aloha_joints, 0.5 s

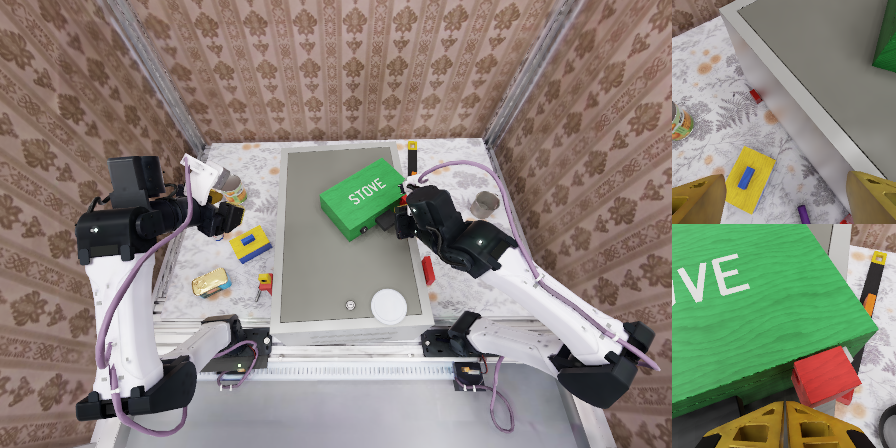R joints 42 61 63 -43 22 17, 265 -140 264, 77 21 -61, 28 -96 1, 0. L joints 2 60 89 -77 28 27, 234 249 344, 63 -40 -67, -54 -84 0, 59. Camera -108 3 845, 50 3 -87, 0 -100 -3
[0.041, 1.054, 1.552, -1.337, 0.486, 0.477, 0.64, 0.739, 1.056, 1.101, -0.755, 0.384, 0.297, 0.00]

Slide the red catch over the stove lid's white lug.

[0.041, 1.054, 1.551, -1.342, 0.486, 0.477, 0.65, 0.658, 1.049, 1.089, -0.685, 0.322, 0.234, 0.00]
